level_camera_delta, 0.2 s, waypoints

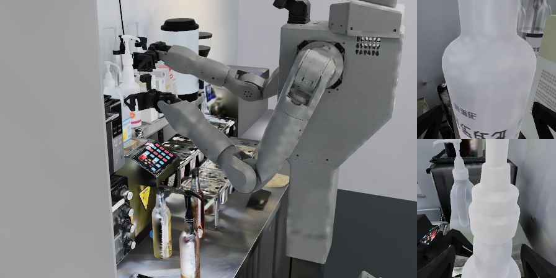R -312 425 2019, -46 18 -87, -88 0 47, 64. L -303 545 1975, -71 12 69, 70 1 72, 88. Camera 1066, 0 34 94, 100 0 0

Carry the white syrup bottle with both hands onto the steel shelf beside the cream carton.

R508496517499500500502 L515502487500501499502
